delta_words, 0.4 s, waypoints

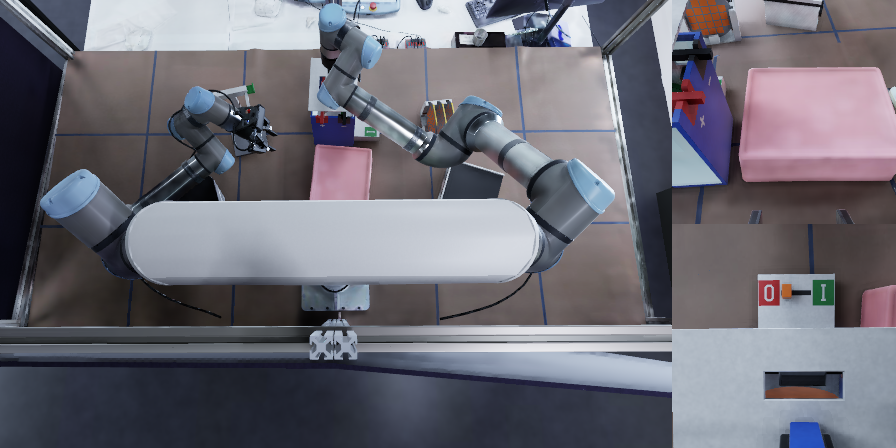R -21 1275 785, -1 100 0, -4 0 -100, 23. L -228 1306 572, 57 82 -6, -9 0 -100, 52. Camera 1607, -1 98 21, 100 1 0

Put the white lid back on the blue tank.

R right 2 down 22 away 1 tipaway 0 close 23 L left 1 tipleft 1 close 1
